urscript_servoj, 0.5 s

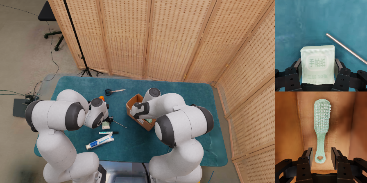R joints -6 6 22 -152 12 165 90, 439 -116 91, 11 13 -99, -76 65 0, 32. L joints 14 11 -21 -160 15 171 -74, 360 174 23, 0 -3 -100, 12 -99 3, 49. Camera -127 -47 1245, 54 -1 -84, 2 -100 2
servoj([-0.0989, 0.1037, 0.3844, -2.6512, 0.2074, 2.8851, 1.5764]) # right
rq_move(160) # right
servoj([0.2445, 0.1942, -0.3667, -2.8010, 0.2681, 2.9809, -1.2895]) # left
rq_move(108) # left

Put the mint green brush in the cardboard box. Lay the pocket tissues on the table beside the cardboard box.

servoj([-0.0802, -0.1856, 0.3373, -2.6542, 0.6111, 2.6181, 1.4391]) # right
rq_move(161) # right
servoj([0.1076, -0.1924, -0.7008, -2.8680, -0.3276, 2.7013, -1.1273]) # left
rq_move(227) # left
